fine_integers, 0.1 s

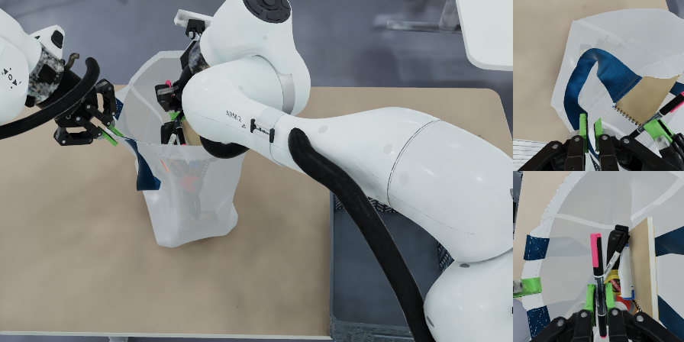R 577 116 242, 22 46 -86, 33 -87 -37, 9. L 535 230 228, 9 -43 -90, 66 -65 38, 7. Camera -97 -26 1045, 56 0 -83, 0 -100 0
57691,11614,24153,-26428,-3912,-4086,898,53536,23039,22776,25060,9754,-973,720

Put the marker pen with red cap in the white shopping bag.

57719,11640,23970,-26450,-3835,-4117,0,53520,23037,22760,25050,9757,-974,0
